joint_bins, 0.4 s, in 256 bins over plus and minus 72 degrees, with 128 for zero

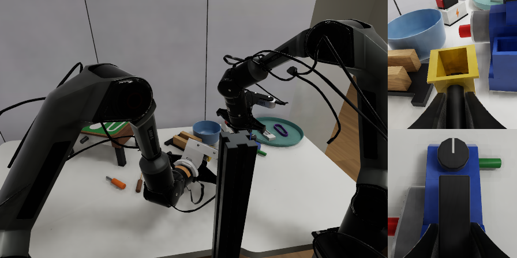R joints 30 112 -72 -35 54 103, 380 -206 107, 28 -34 -90, -80 -60 -2, 20. L joints -57 132 -45 -25 -65 14, 317 -55 72, 78 -55 -29, -61 -77 -18, 13. Camera -224 70 498, 85 -16 -50, -18 -98 0

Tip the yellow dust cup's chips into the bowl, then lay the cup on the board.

126 113 143 127 125 126 0 133 135 110 121 129 132 0
